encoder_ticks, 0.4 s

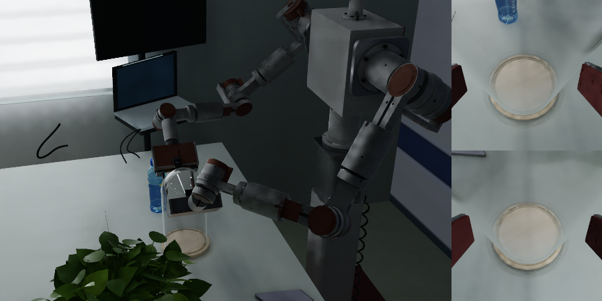R joints 137 -81 -114 -51 72 83 -79, 537 -86 180, 0 76 -65, 100 0 0, 84. L joints -122 -79 142 -78 -70 57 55, 536 63 185, 1 -77 -64, -100 -1 0, 84. Torso joints 168. Base. Camera 789 1541 1128, -22 -87 -44, -97 24 0
3611,1129,753,1463,2868,2997,1153,84,658,1149,3662,1158,1246,2698,2672,84,168,0,0,2048

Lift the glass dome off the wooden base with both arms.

3614,1129,756,1449,2864,3007,1169,84,655,1150,3661,1146,1251,2708,2659,84,168,0,0,2048
